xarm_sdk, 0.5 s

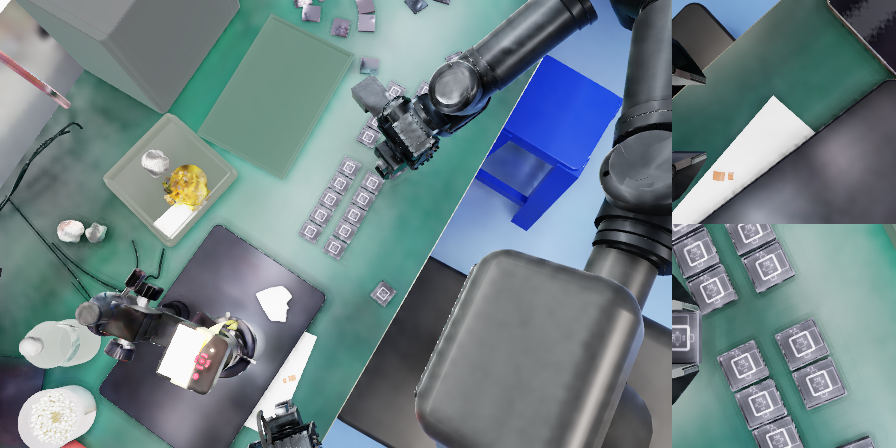R 260 -287 54, 0 0 -100, -45 -89 0, 38. L 203 224 93, 0 0 -100, 73 -68 0, 52. Camera 225 26 1009, 9 -16 -98, -88 -47 0
right.set_servo_cartesian([259.6, -287.1, 54.4, 179.9, -0.1, -26.9])
right.set_gripper_position(303)
left.set_servo_cartesian([203.1, 224.0, 93.1, -179.9, -0.2, 47.1])
left.set_gripper_position(413)

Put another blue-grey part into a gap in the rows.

right.set_servo_cartesian([284.3, -328.5, 54.4, 180.0, -0.1, -49.3])
right.set_gripper_position(249)
left.set_servo_cartesian([203.1, 223.8, 93.3, -179.9, -0.2, 47.0])
left.set_gripper_position(417)
